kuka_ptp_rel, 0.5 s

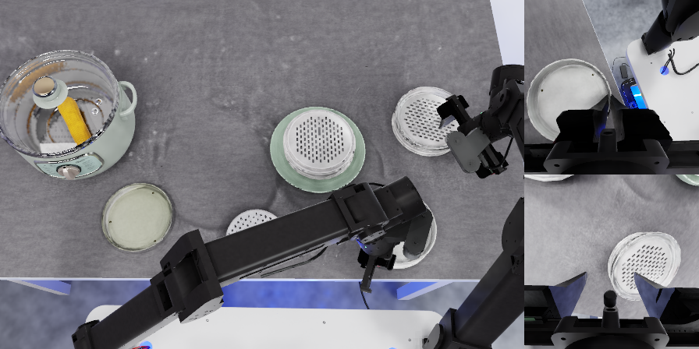R joints -15 115 84 -51 -8 -134, 403 -386 42, 19 10 -98, 85 48 21, 86. L joints -67 138 125 -58 19 41, 164 -215 61, -17 -40 -90, -93 36 2, 3. Camera -1 -3 884, 37 2 -93, 0 -100 -2

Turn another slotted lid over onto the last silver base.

R: PTP_REL {A1 0.02, A2 0.06, A3 0.14, A4 -0.11, A5 -0.05, A6 0.12}
R: GRIP(87.8)
L: PTP_REL {A1 0.04, A2 0.04, A3 -0.18, A4 0.20, A5 0.09, A6 0.11}
L: GRIP(0.0)
